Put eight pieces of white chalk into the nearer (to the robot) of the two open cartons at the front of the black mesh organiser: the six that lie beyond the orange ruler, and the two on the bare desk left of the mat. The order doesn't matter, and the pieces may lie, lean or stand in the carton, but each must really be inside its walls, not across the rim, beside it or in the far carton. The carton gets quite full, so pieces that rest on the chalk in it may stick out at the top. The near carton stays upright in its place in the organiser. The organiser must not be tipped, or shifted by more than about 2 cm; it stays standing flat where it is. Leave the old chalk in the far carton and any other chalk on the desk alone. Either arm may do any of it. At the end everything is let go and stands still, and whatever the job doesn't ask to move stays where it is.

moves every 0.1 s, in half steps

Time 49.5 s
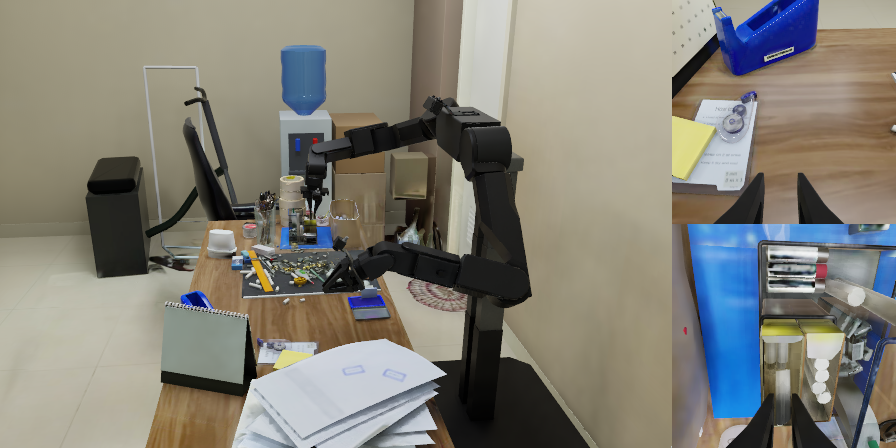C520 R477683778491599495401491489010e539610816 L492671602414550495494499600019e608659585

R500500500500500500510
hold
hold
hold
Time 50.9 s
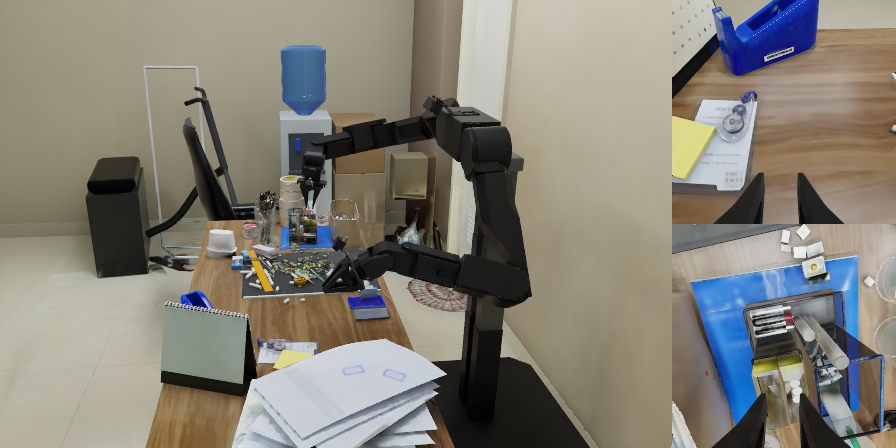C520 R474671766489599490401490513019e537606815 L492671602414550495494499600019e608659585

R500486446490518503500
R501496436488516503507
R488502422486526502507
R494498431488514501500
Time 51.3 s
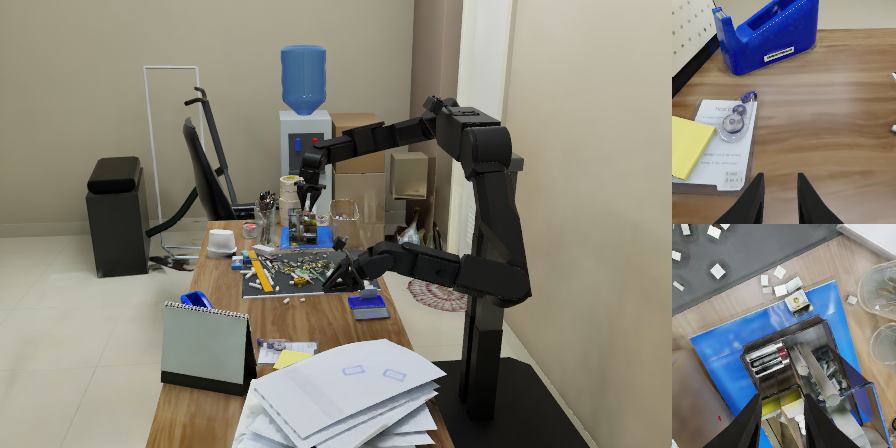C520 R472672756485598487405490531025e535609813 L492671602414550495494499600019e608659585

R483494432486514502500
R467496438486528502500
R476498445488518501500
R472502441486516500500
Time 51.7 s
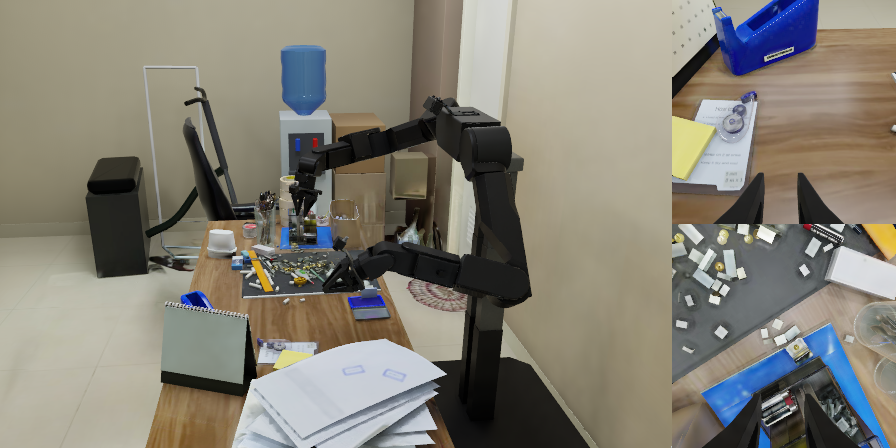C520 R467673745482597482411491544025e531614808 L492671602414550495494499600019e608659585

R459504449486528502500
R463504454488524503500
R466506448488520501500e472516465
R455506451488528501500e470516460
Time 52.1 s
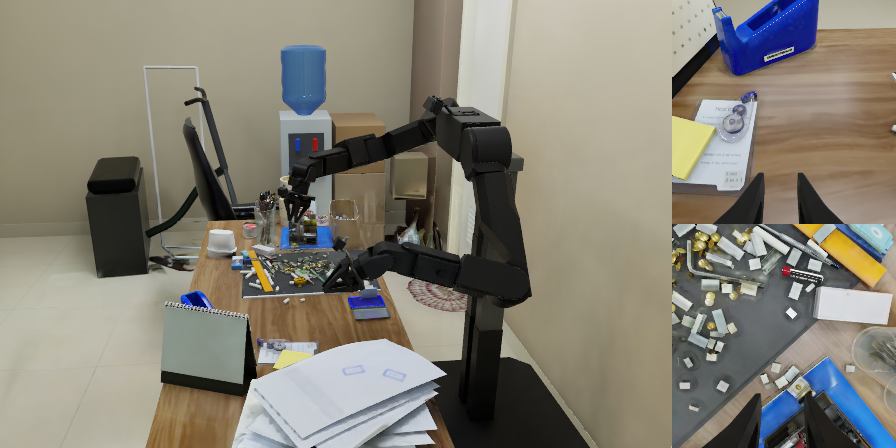C520 R460675736477595479421495561025e526619802 L492671602414550495494499600019e608659585

R462506462492522501500
R459498449490522503500
R451498450488530503500
R457500455490522503500
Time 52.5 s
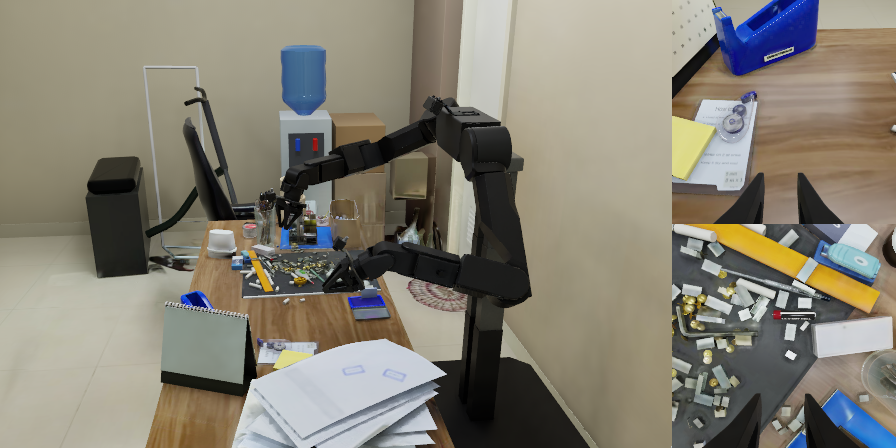C520 R454677728473594478432498573025e522623794 L492671602414550495494499600019e608659585

R457498451490522503500
R449502456490530503500
R456500459490524503500
R459500453488522503500
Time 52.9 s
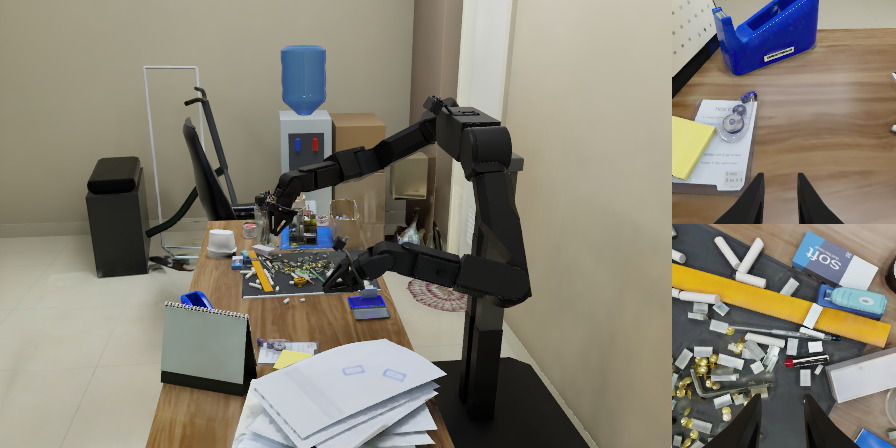C520 R446679717468591476446503584025e517627783 L492671602414550495494499600019e608659585

R450500456487530505500
R458502461490524501500
R461504451490522501500
R449502456488532503500
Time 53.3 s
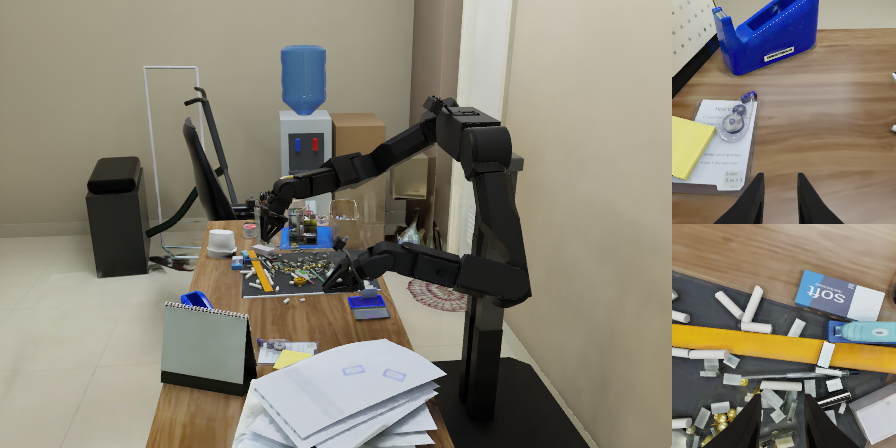C520 R439681708462589476462508592025e514631772 L492671602414550495494499600019e608659585

R456500463490524501500
R457500455490522501500
R446500462489528505500
R450502458490526503500
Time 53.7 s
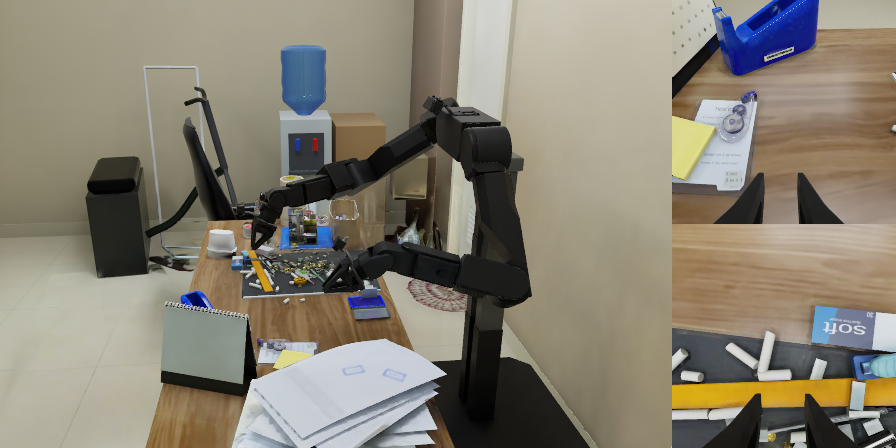C520 R431684699457587477478514596025e511633760 L492671602414550495494499600019e608659585

R467512468494516501500
R475518487496510500500
R480520502498508500500
R482514500498506500500
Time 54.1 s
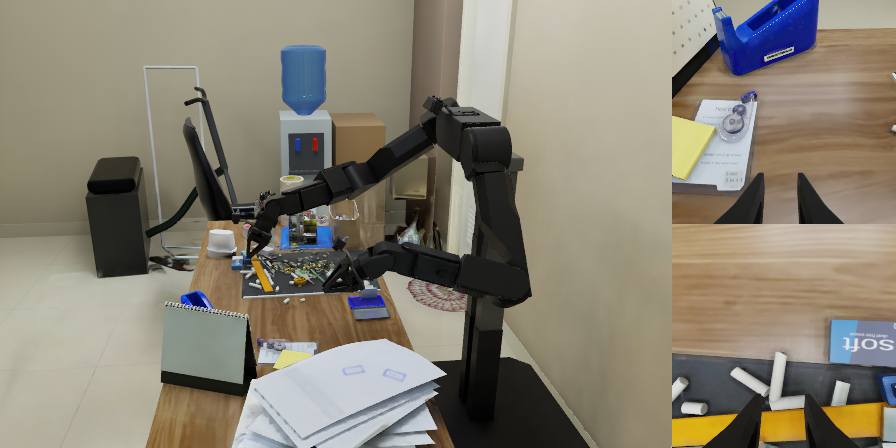C520 R428690696455587479483515597025e510633752 L492671602414550495494499600019e608659585

R485506492
R487500489
R485496492e500500484
R485496494496504502500e500500484
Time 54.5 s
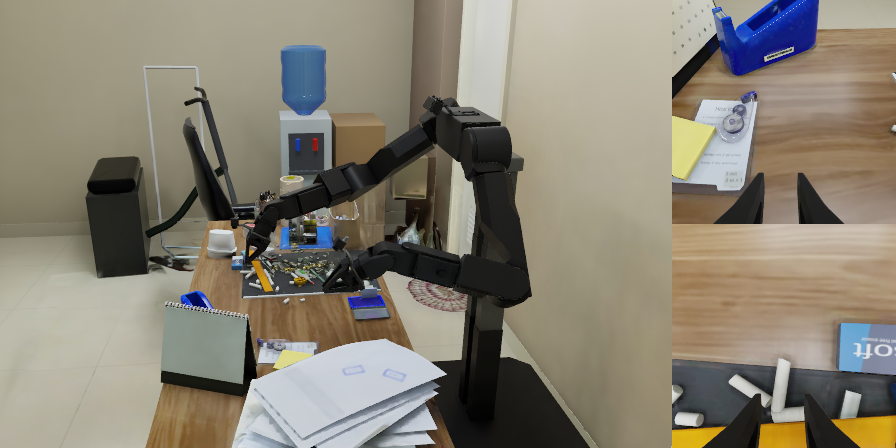C520 R427693694455587479483515597025e510634748 L492671602414550495494499600019e608659585

R489500493496506502500
R493506493
R492500495
R494496497
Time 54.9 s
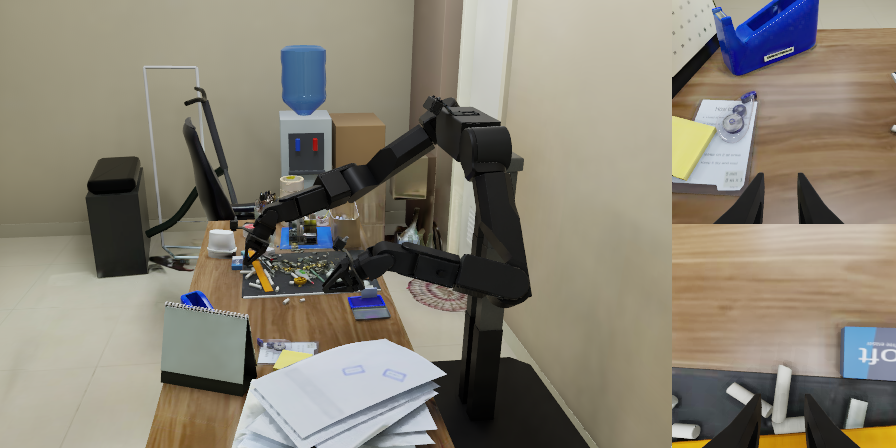C520 R427695694455587480484515598025e510634746 L492671602414550495494499600019e608659585

R494488497
R494488497
R494488495
R494488497
R494488497
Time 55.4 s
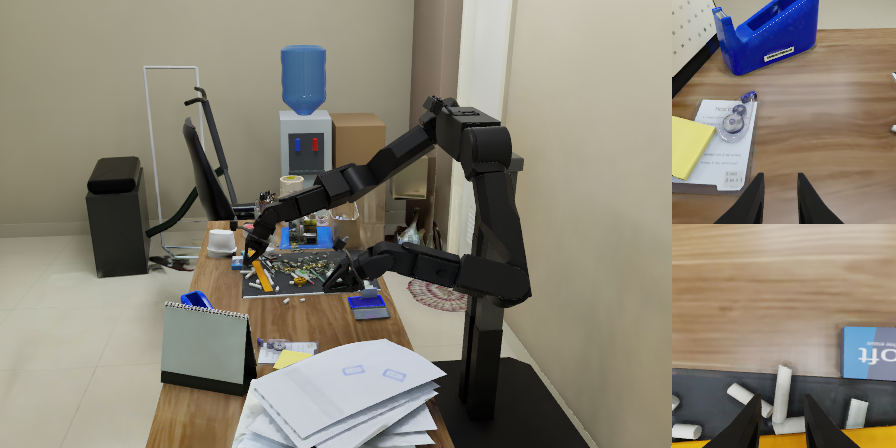C520 R426695694455587479485516598025e510634746 L492671602414550495494499600019e608659585

R494490497
R496492498
hold
hold
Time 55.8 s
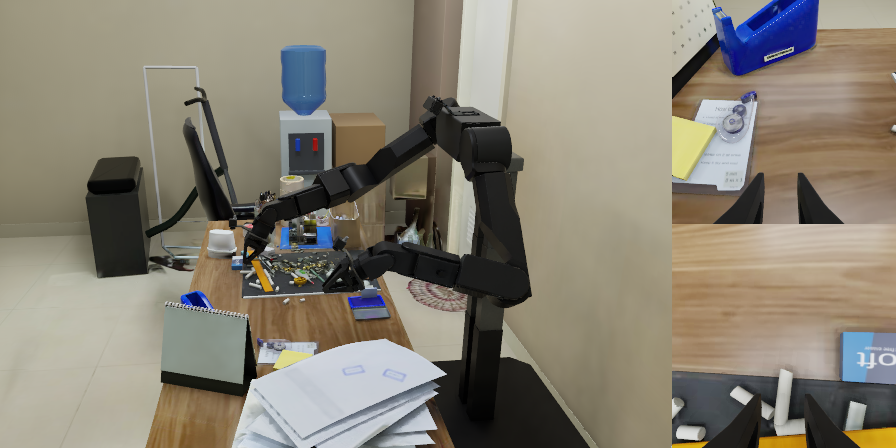C520 R426693694454586479485516598025e509634745 L492671602414550495494499600019e608659585

hold
R499520494
R497538490
R503550494
R504550504500504496500
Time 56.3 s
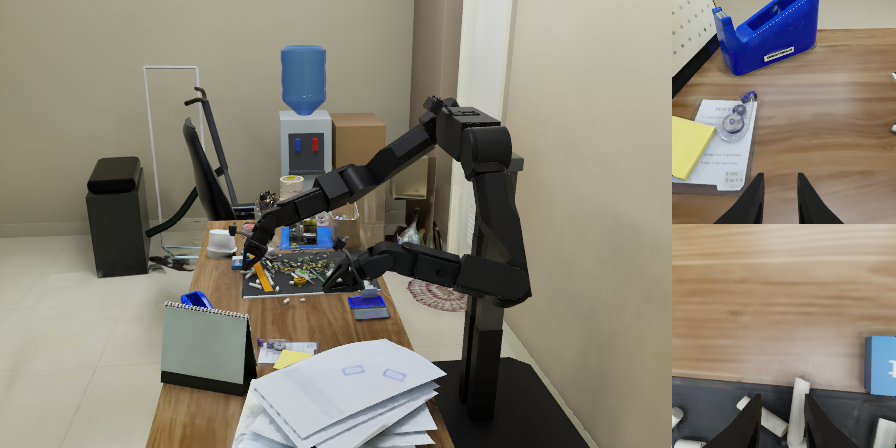C520 R425698690454586477483517597025e509634742 L492671602414550495494499600019e608659585

R500534514
R502526516502504496500
R505520509
R504512502
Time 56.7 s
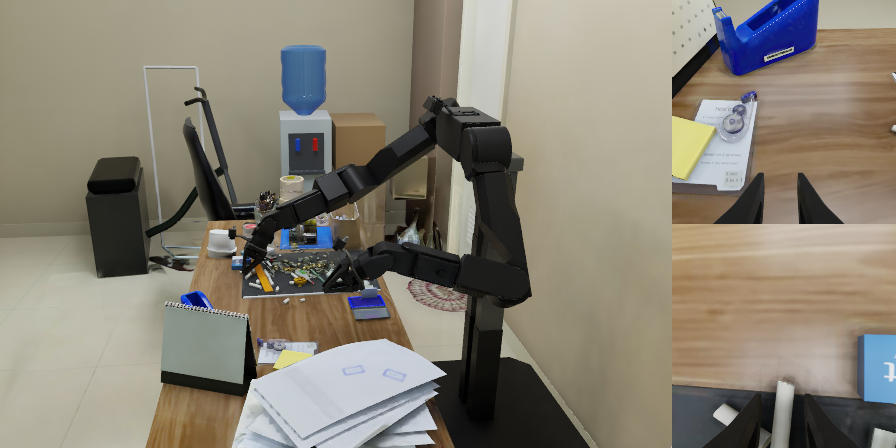C520 R425701692454586478485517597025e509633740 L492671602414550495494499600019e608659585

R504508500
R504508500
R506510501500500498480
R504510500500500498480
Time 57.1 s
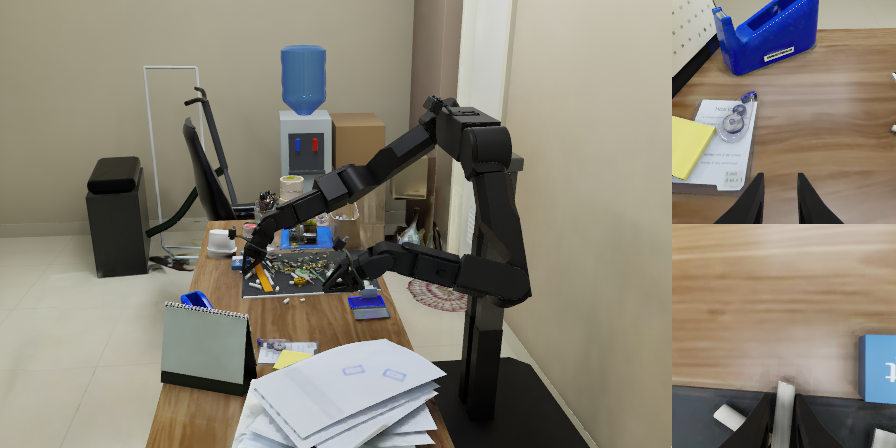C520 R425702692454586478485517597012e509633739 L492671602414550495494499600019e608659585

R504510500500500498491
R504508502
R498500504502502500500
R490492503502502504500
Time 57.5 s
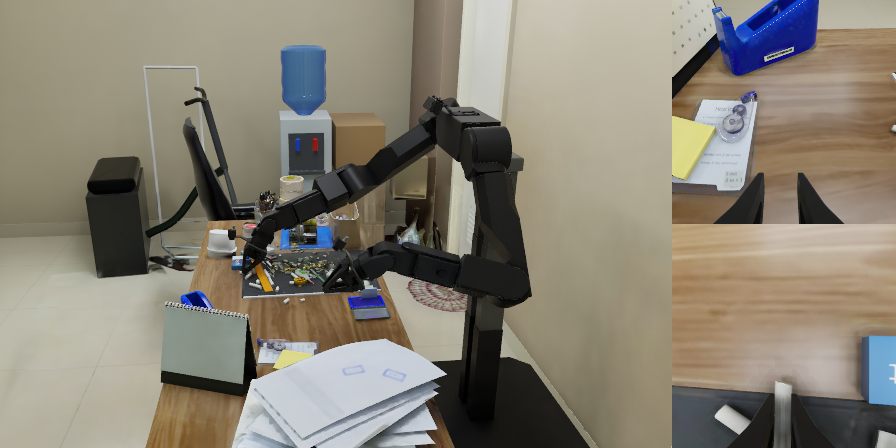C520 R425702691454586478485517597010e509633739 L492671602414550495494499600019e608659585

R486482500499500506491
R482474502
R484446502
R487420505
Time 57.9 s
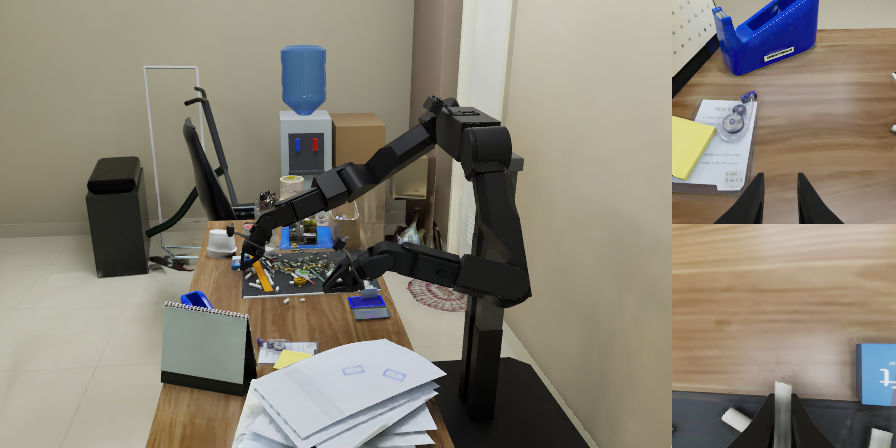C520 R424697690454586478487517598009e508631739 L492671602414550495494499600019e608659585

R488434499499498508491
R485464510501498510491
R492492519
R493498523
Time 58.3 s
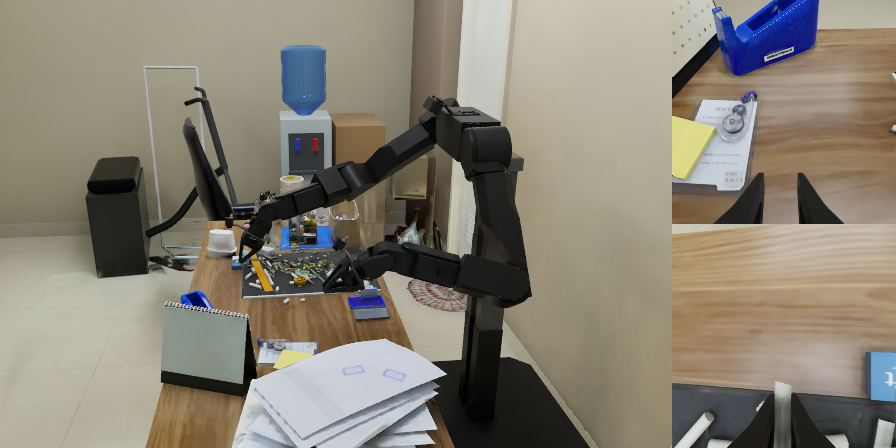C520 R423691688452585476485519597009e508631741 L492671602414550495494499600019e608659585

R493498523
R494498521
R496500516
R499500508
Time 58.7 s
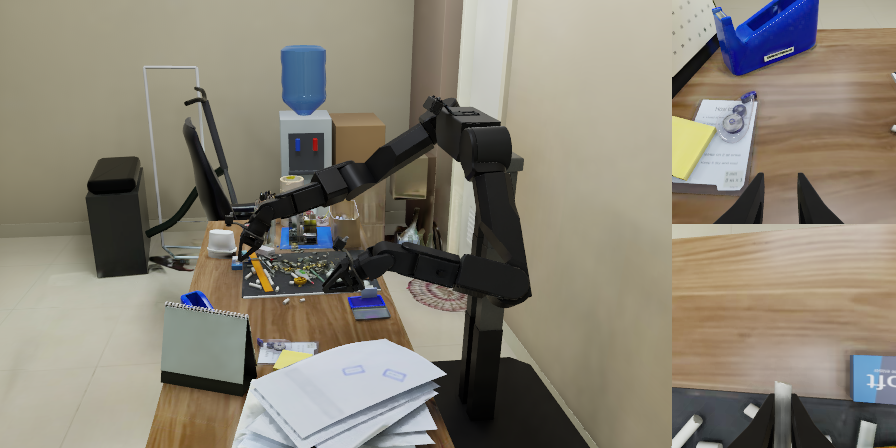C520 R422690691451584477485517597009e508631743 L492671602414550495494499600019e608659585

hold
hold
R502504502
R502504502
R520486518502488500491
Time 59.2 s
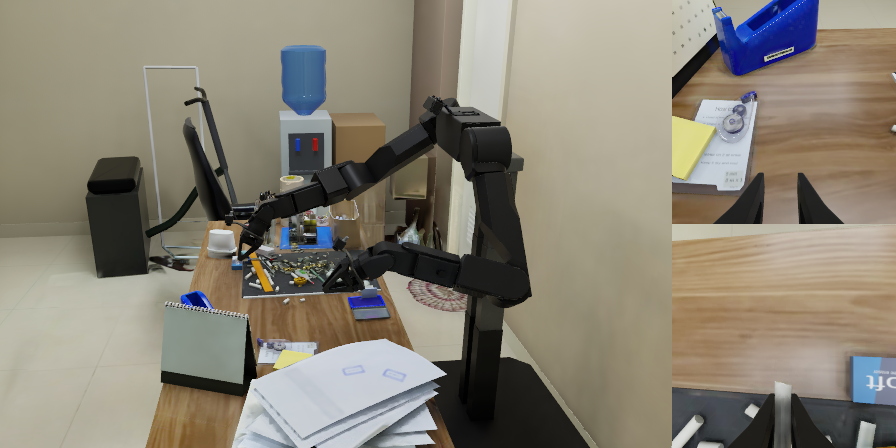C520 R423689691452584477483517597009e508631745 L492671602414550495494499600019e608659585

R539470532506478501491
R543462549506472505491
R548462541506470505491
R544464521504472504491
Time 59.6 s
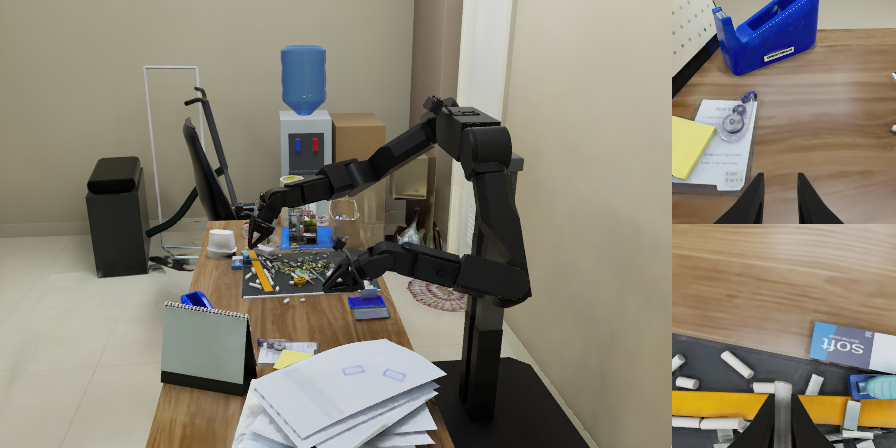C520 R430683701455585474467512594009e512633763 L492671602414550495494499600019e608659585

R544470523502472504491
R548476536504470502491
R544484543504476500491
R543490545504478500491
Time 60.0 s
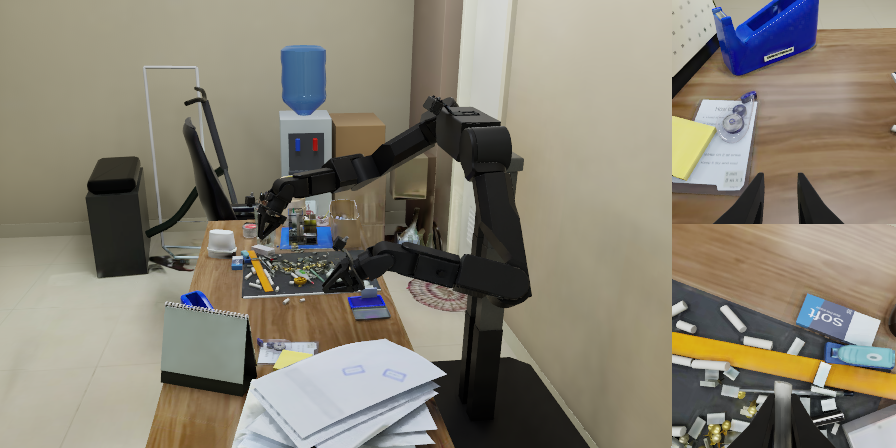C520 R438678710458585469450507587009e516632777 L492671602414550495494499600019e608659585

R550490540504472500491
R548492538504474500491
R545492549504478500491e534494558
R549492546504474498491e534492558
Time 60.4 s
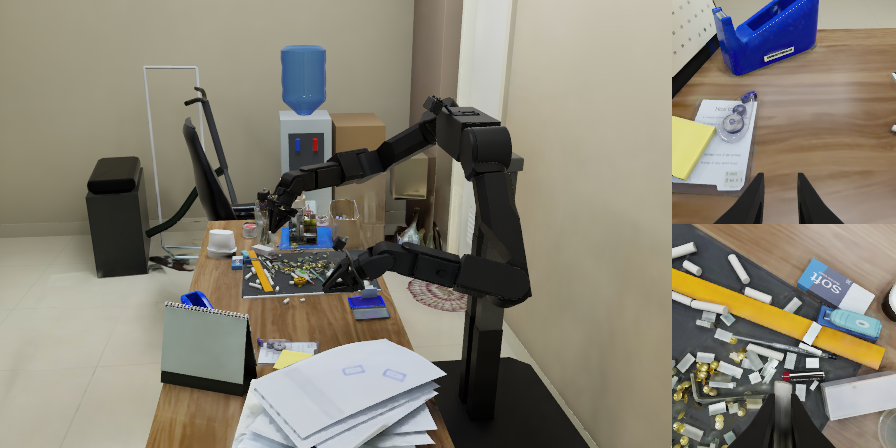C520 R447677719464587466434502575009e521629789 L492671602414550495494499600019e608659585

R544490541502476500491
R537484550502478500491
R543484551502476500492
R539488547502478502492
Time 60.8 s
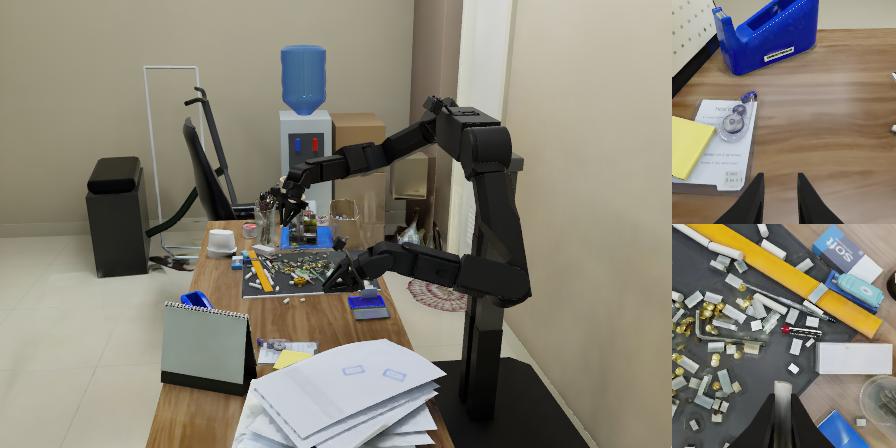C520 R455675729470588463422499563009e527625799 L492671602414550495494499600019e608659585

R543490549504478500492
R547488547504474498492
R541490545504478500492
R539492551504480500492
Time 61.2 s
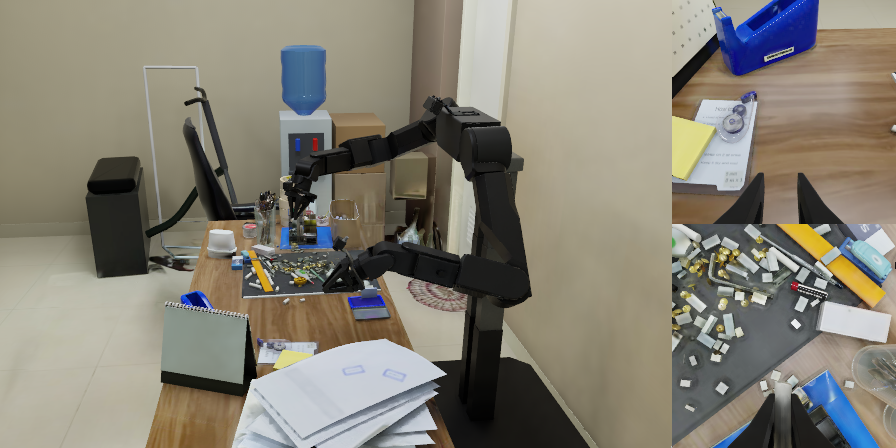C520 R463672739475589462412496548009e533620808 L492671602414550495494499600019e608659585

R545490549504474500492
R541492547504478498492
R534492552504478500492
R534490552504472500492
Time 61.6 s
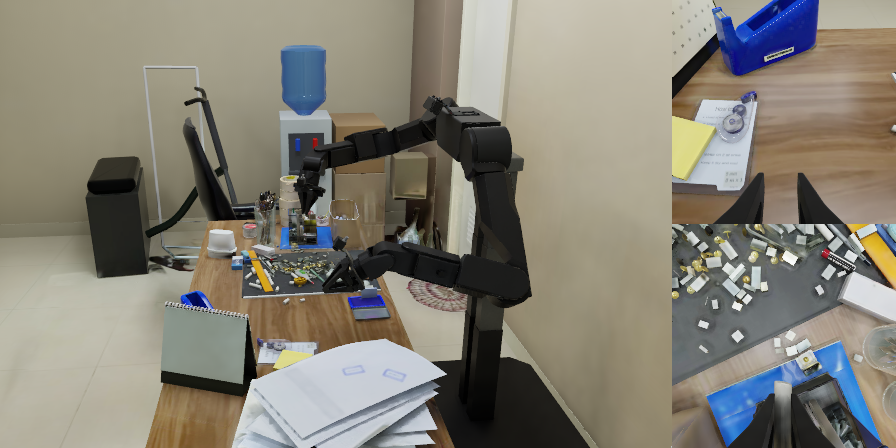C520 R473671748483590460404495529009e539614814 L492671602414550495494499600019e608659585

R524492555506480501492
R509490565506482503492e518484516
R504490571506478503492e515488514
R493490568504488504492
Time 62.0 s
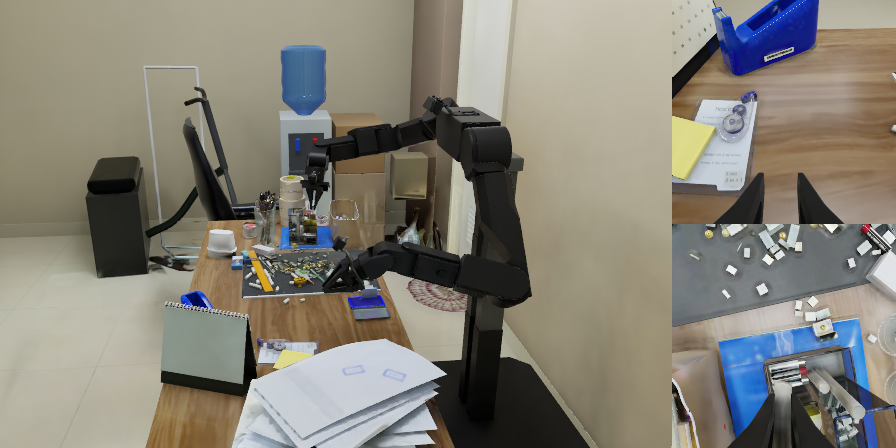C520 R478671759490592462401493510009e542611818 L492671602414550495494499600019e608659585

R492502574504486502492
R494506572504482502492
R486506569504488502491
R486498537
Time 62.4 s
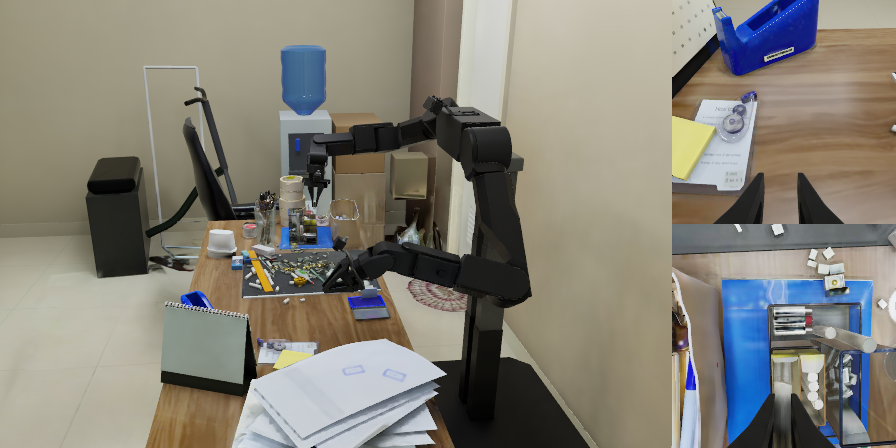C520 R478672773494594466400492496009e544610819 L492671602414550495494499600019e608659585

R487514509
R496530498494500499491e493506493
R498538498e489504493
R500532496
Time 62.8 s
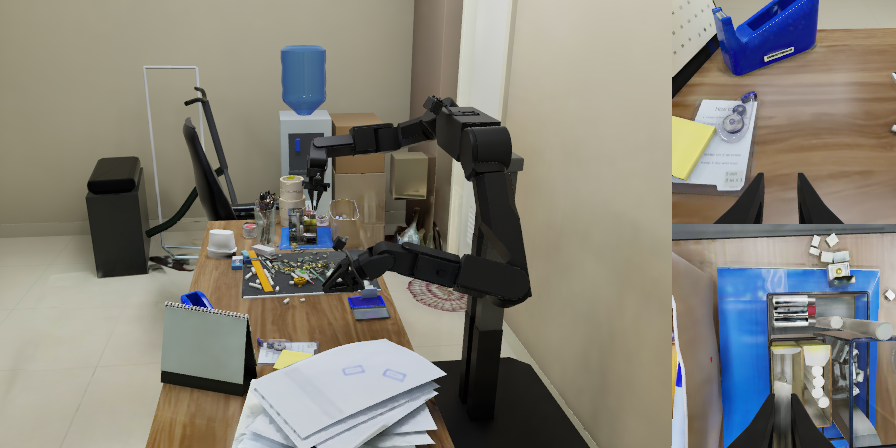C520 R478677775494593465400491495009e544611819 L492671602414550495494499600019e608659585

R492520499500500500491
R493518493
R495520489
R497524488e485498492
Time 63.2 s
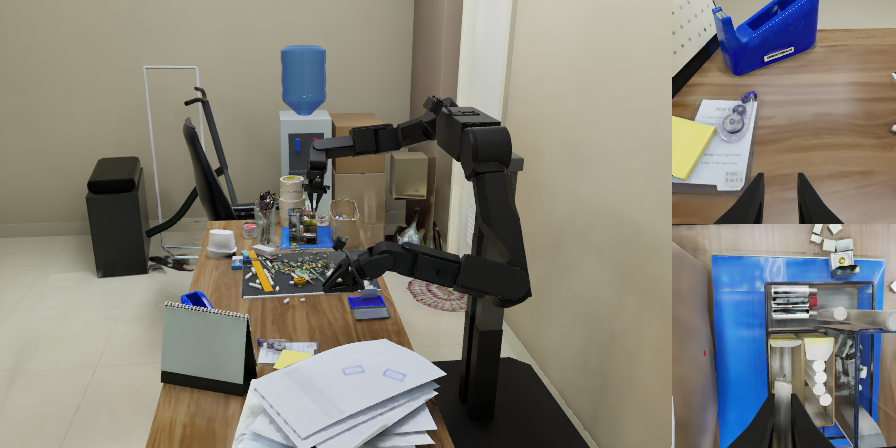C520 R478680776493593465401491495009e543611818 L492671602414550495494499600019e608659585

R495522489e485494492
R498518500
R490502497
R490500497
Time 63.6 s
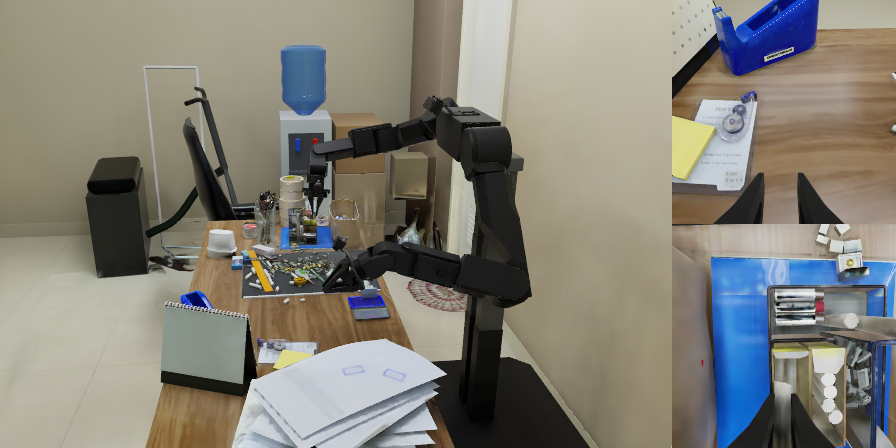C520 R479683775494593465400492495009e542611818 L492671602414550495494499600019e608659585

R490498497
R492500495
R492498497
R492498497
R492498497
R494498495
R497500494
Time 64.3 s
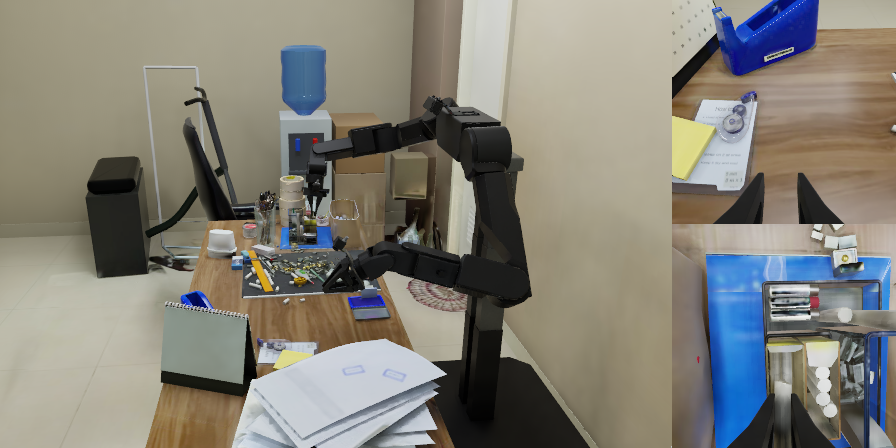C520 R478683776494593465400492496009e542611818 L492671602414550495494499600019e608659585

R499500492
R499500494
hold
hold
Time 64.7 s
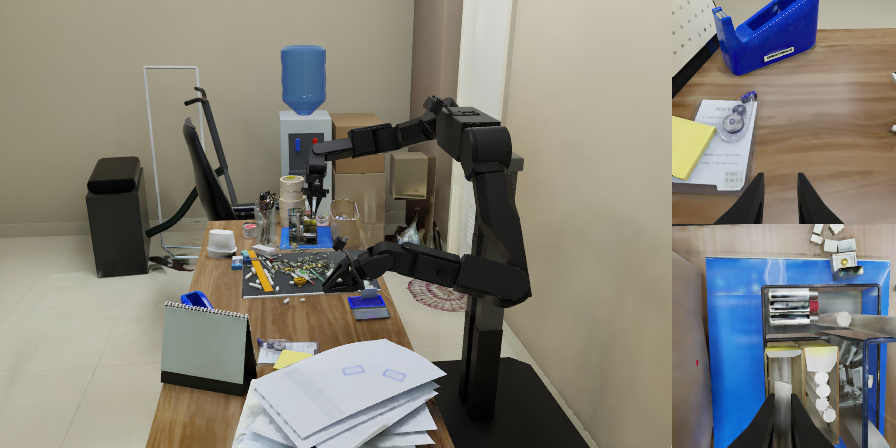C520 R478683775494593464400492495009e542611818 L492671602414550495494499600019e608659585

hold
R500500498500498500514
R500500500500498500513
R500502502502498500511
R500502502
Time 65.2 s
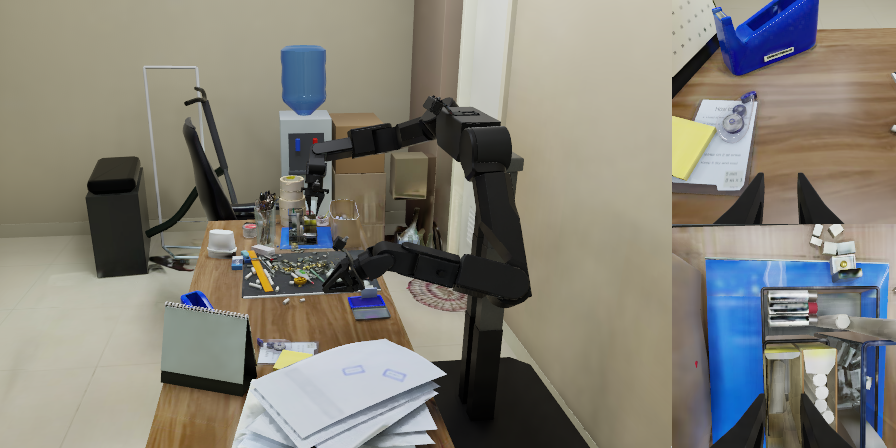C520 R478683775494593464401491495021e542611818 L492671602414550495494499600019e608659585

hold
hold
R494494499
R490488499
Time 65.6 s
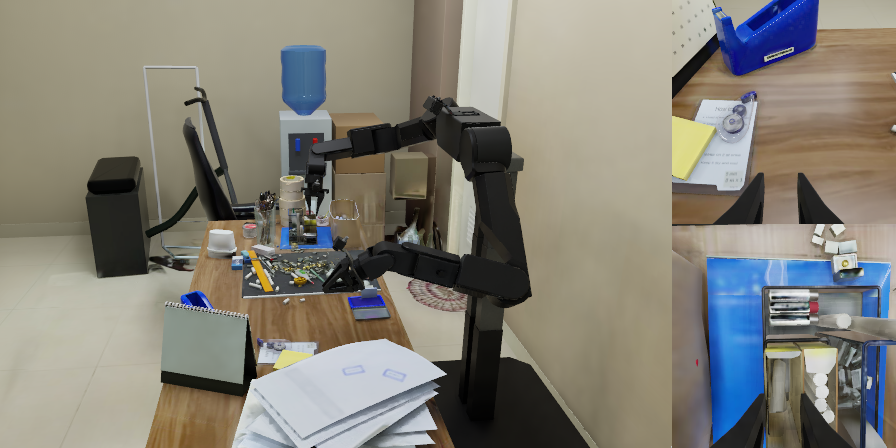C520 R477682775494593465401492494021e541610817 L492671602414550495494499600019e608659585

R490460495
R497440494498502500500
R497442473496506504500
R501456456496512504500e503468508
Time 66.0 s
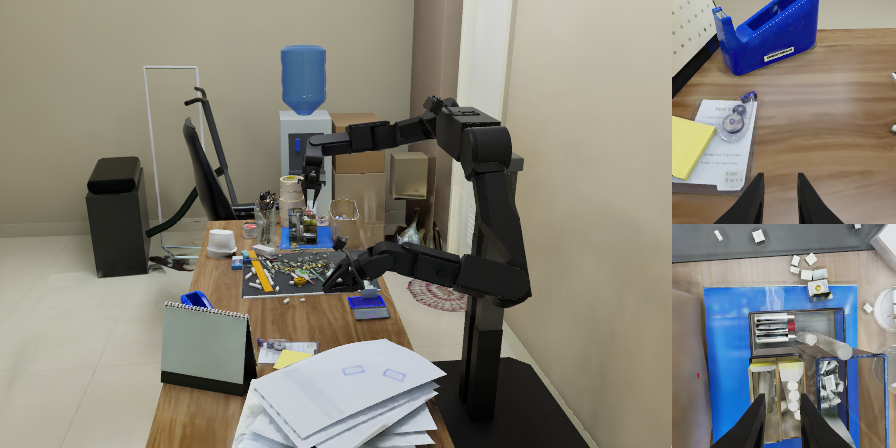C520 R474673769492592462400491500021e540608817 L492671602414550495494499600019e608659585

R511470451498508502500e501474506
R508482447498506502500
R501492438494510501500
R500500428494510501500
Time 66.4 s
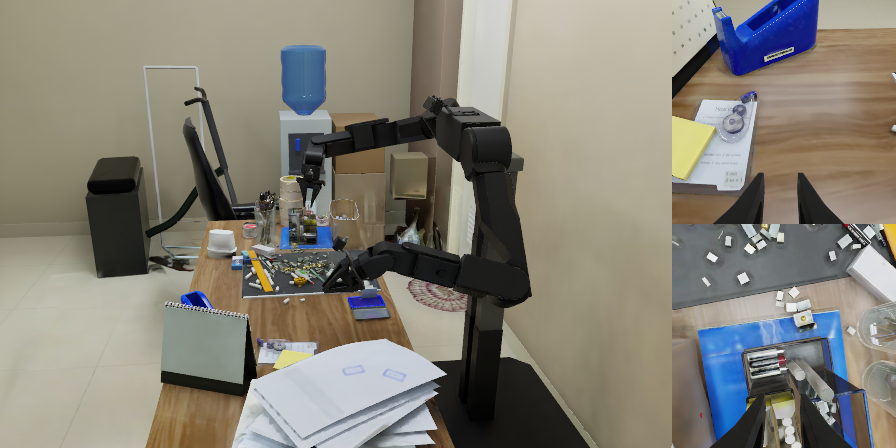C520 R472670760486591462401489511021e538606817 L492671602414550495494499600019e608659585

R493506417492508501509
R490512410490506501509
R487518418490508499506
R484520426490510497500
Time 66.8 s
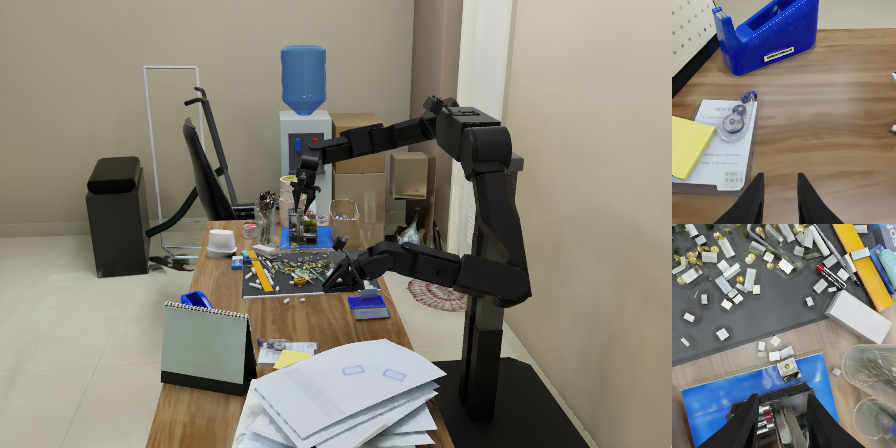C520 R467670745480589459403487520029e533610811 L492671602414550495494499600019e608659585

R476518427492510499500
R472520428492512499500
R486518460494508497500
R486520466494508497500
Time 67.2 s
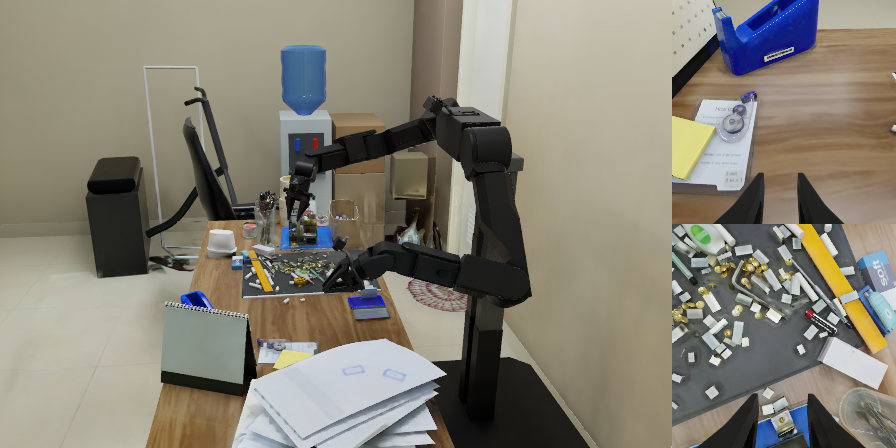C520 R461672733476587456404487526029e527616804 L492671602414550495494499600019e608659585

R472522461494514499500
R464522440492514499500
R483516454494506497500e486536466
R480516464496510500500e489534469
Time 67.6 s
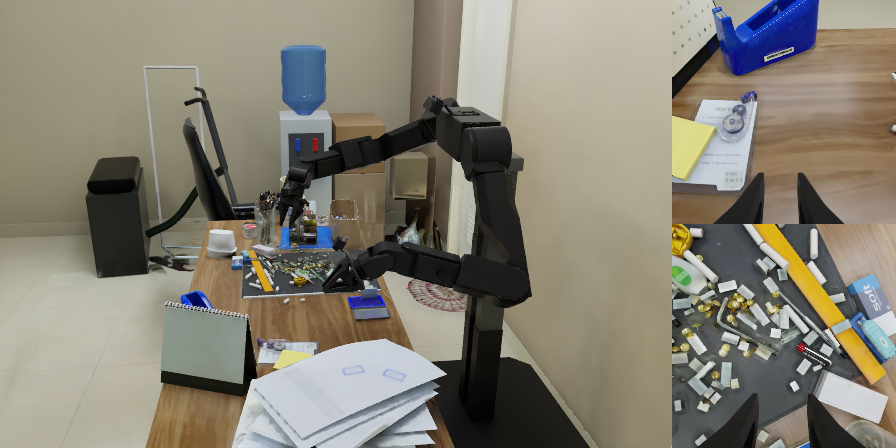C520 R456674723474585455406488531029e523620798 L492671602414550495494499600019e608659585

R466518462494516501500
R464522444492514499500
R481516456494508497500
R476512463494510499500
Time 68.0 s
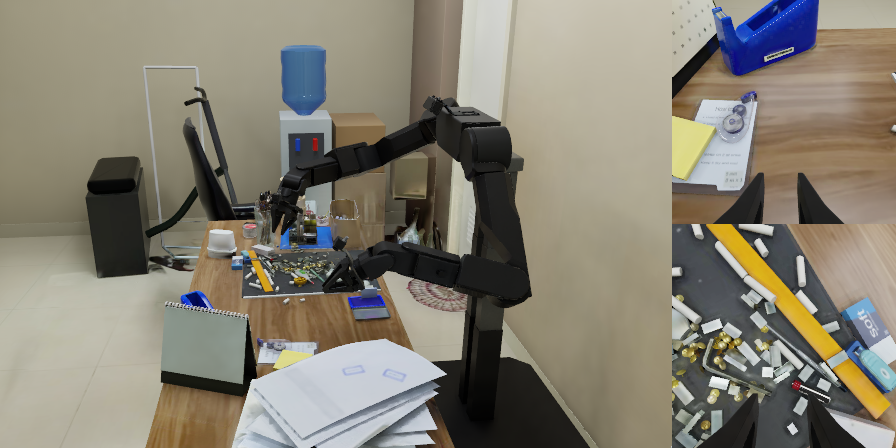C520 R450677714469584454409489540029e519624789 L492671602414550495494499600019e608659585

R462512464494516501500
R455516449494516501500
R479508453494506501500
R472504461494508501500
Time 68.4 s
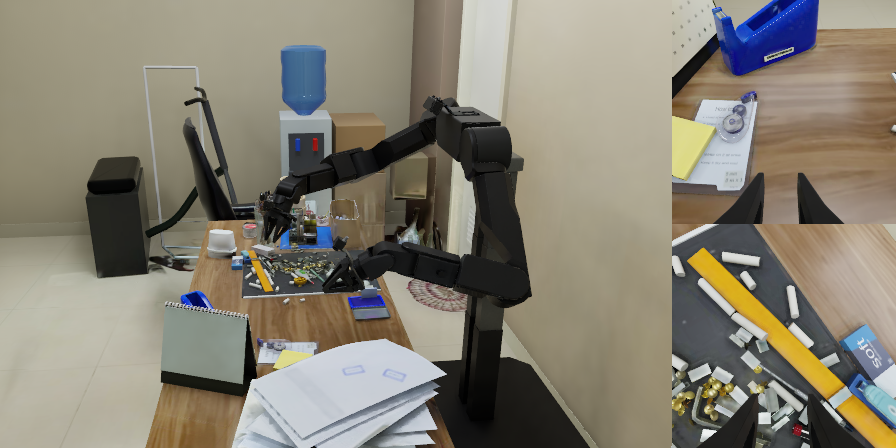C520 R444679705466582454412490547029e515627780 L492671602414550495494499600019e608659585

R458504465494516503500
R449508448494518501500
R475502453494508501500
R472508463496508502500
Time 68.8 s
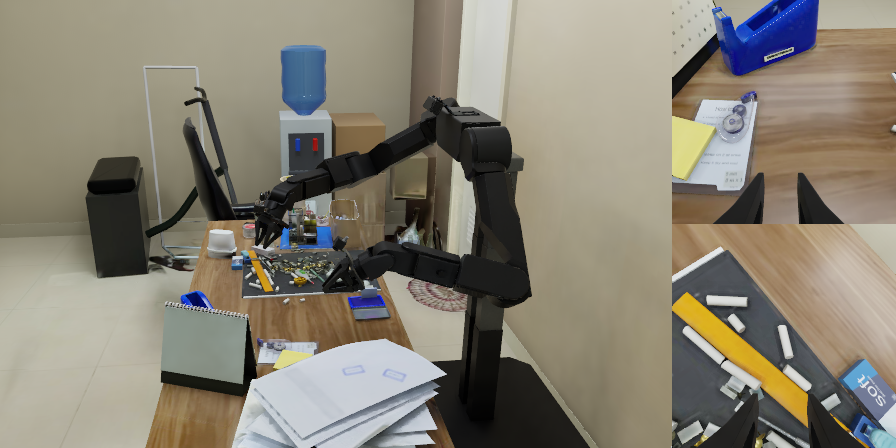C520 R438681695461580454416490554029e511629770 L492671602414550495494499600019e608659585

R461518470496514502500
R458524463496516500500
R479514457496508500500
R484520480
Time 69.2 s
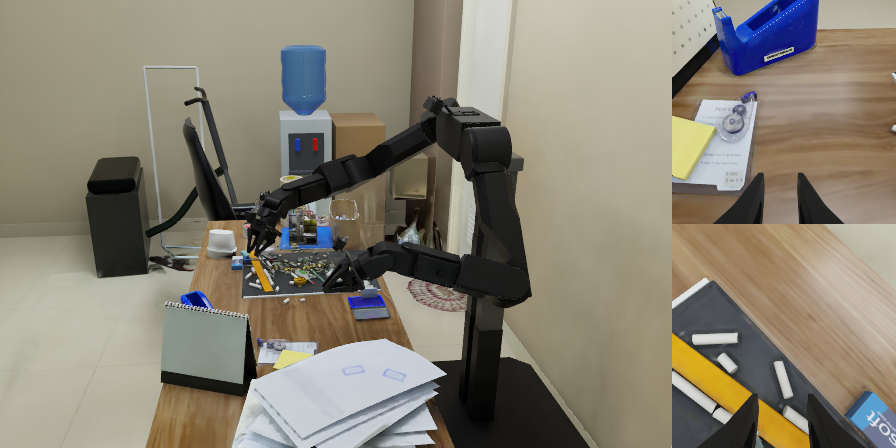C520 R432684687457578454420491560029e509629760 L492671602414550495494499600019e608659585

R484530500
R487536507
R496530496e502512478
R497520492e502512480
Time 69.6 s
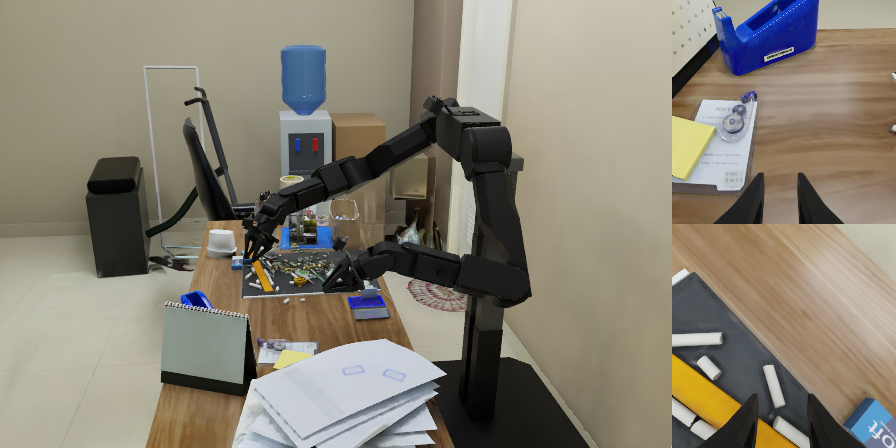C520 R430689687456578456421489560029e508630756 L492671602414550495494499600019e608659585

R497516492494504497500
R500524498
R500526502
R500524500
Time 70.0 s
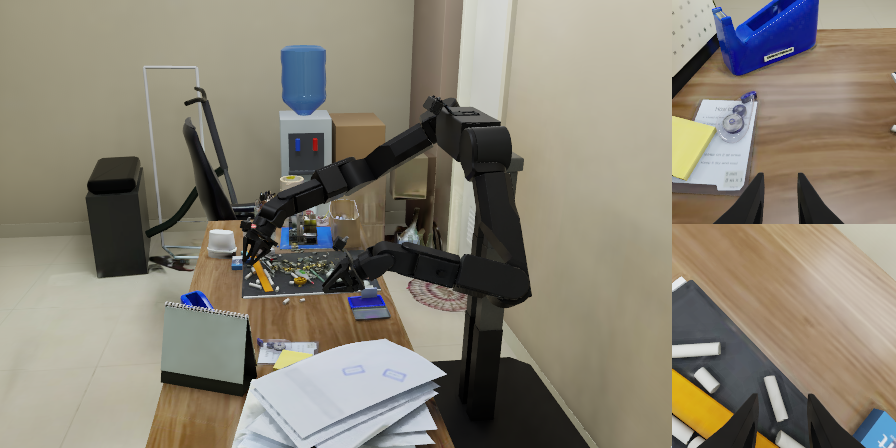C520 R429691686456578455422491561029e508630753 L492671602414550495494499600019e608659585

R502520498
R504514500
R504510502
R504508502
R504508502
R504508500
R504508502
R502506500
R502506500
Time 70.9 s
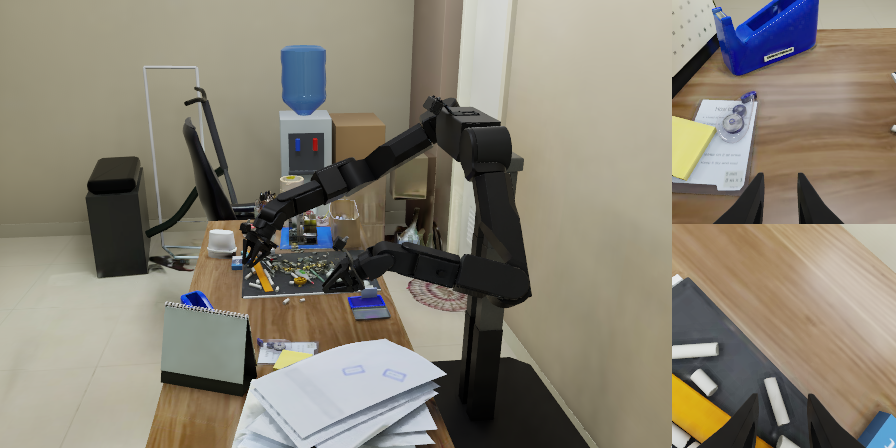C520 R429693686456578455422491562029e508630752 L492671602414550495494499600019e608659585

R502506500
R502504498
R504502498
R504504500
hold
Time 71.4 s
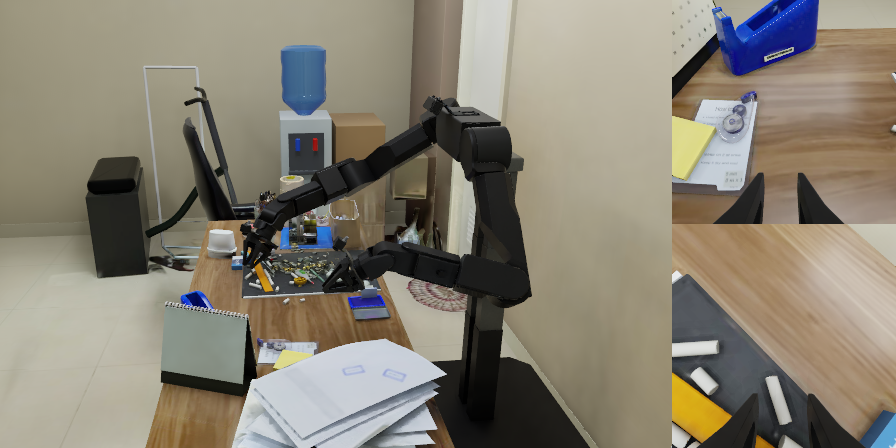C520 R429693686456578455422491562029e508630751 L492671602414550495494499600019e608659585

hold
hold
hold
R498516498
R498534496500502502500
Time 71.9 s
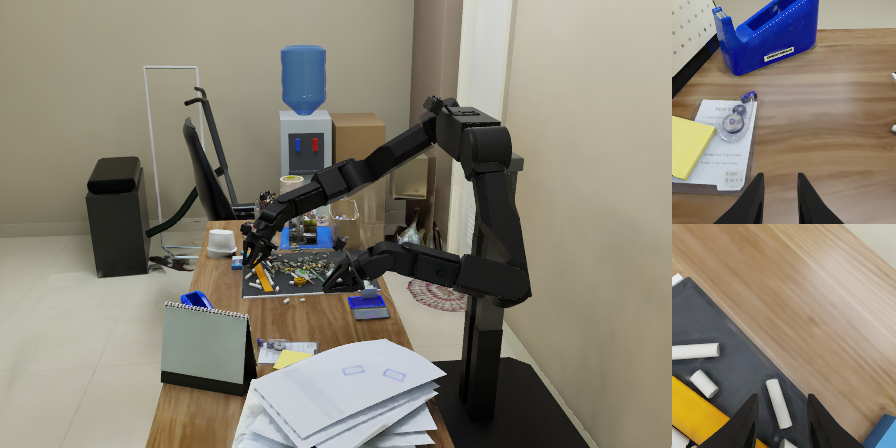C520 R428694685455577454422491562029e508631751 L492671602414550495494499600019e608659585

R500546496
R504550498
R504540504
R503526508
